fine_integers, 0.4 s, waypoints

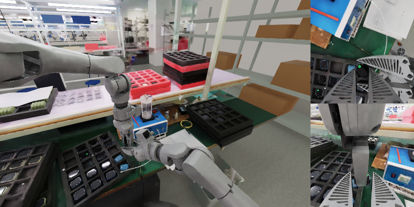R 347 167 145, 56 68 -47, 77 -64 0, 57. L 347 169 153, 0 0 -100, -64 -77 -1, 33. Base. Camera -115 26 671, 86 0 -51, 0 -100 0
34685,16670,14514,-21425,-10088,-12889,5736,34742,16916,15327,-29483,10679,-23,3331,0,0,0

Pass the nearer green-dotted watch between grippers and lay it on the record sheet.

34630,16654,14452,-21423,-10087,-12892,4584,34728,16924,15309,-29460,10695,-3,3118,0,1,7
